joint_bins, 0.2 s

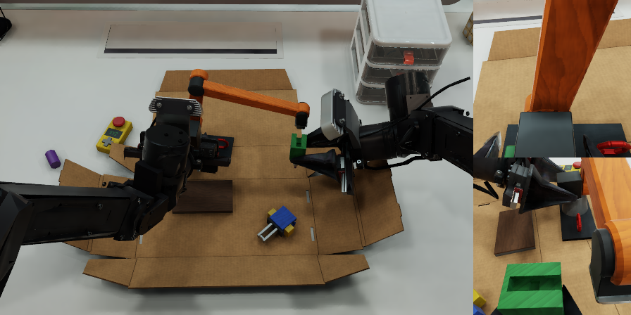R joints 5 126 88 -22 -66 -61, 456 -107 78, 12 93 -36, 99 -12 0, 30. L joints -29 121 67 30 -21 -8, 512 80 50, 90 -11 -42, -13 -99 -1, 59. Camera 11 -7 698, 58 0 -82, 0 -100 0

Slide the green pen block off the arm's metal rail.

128 128 128 128 128 128 41 123 104 105 126 123 126 174
